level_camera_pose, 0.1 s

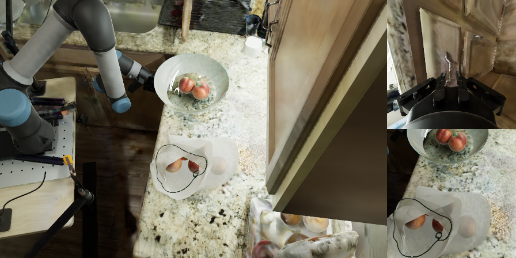R -131 1225 969, 76 64 -10, -64 76 8, 26. Camera 1121, 0 85 52, 100 0 0
R467806492576564490436576508026

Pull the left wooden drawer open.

R470808492576564490436577508026
